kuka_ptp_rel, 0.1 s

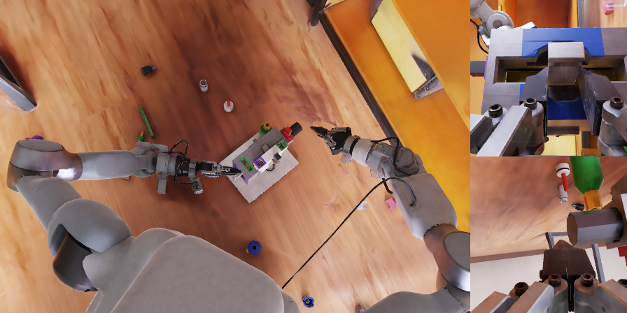R joints 9 54 -90 60 -104 -19 42, 540 -48 241, 13 86 -49, -97 21 11, 0. L joints 49 -36 45 -75 67 -16 -58, 314 94 223, 37 -93 -2, -1 2 -100, 22. Camera 122 3 1427, 19 10 -98, 46 -89 0

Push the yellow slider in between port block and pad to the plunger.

L: PTP_REL {A1 -0.15, A2 -0.09, A3 -0.03, A4 0.12, A5 -0.03, A6 -0.19, A7 0.07}
L: GRIP(0.0)
